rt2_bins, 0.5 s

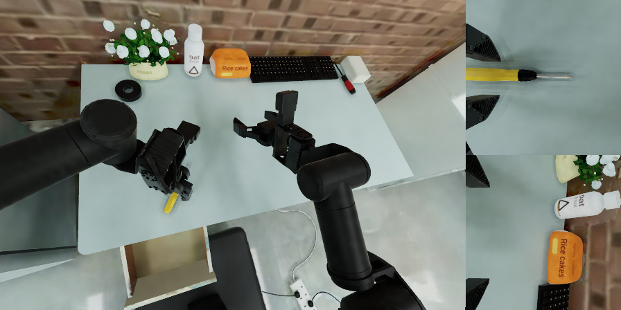R 475 -217 96, 79 14 -59, 16 -99 -2, 108. L 280 44 26, -11 -5 -99, -53 -84 10, 47. Camera 162 41 622, 32 -29 -90, -23 -95 23

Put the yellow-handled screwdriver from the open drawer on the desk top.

0 128 128 128 128 128 128 0 134 131 182 128 128 128 142
